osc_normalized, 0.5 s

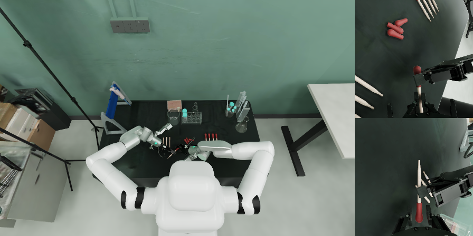R 383 61 65, 34 65 -68, 42 54 73, 27. L 359 95 63, -15 -68 -72, -52 -56 64, 5. Camera -120 35 1283, 53 3 -85, 4 -100 -1

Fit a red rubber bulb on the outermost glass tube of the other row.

[0.064, -0.228, 0.150, -0.269, -0.056, 0.344, 0.23, 0.058, 0.178, -0.003, 0.113, -0.249, 0.364, 1.00]
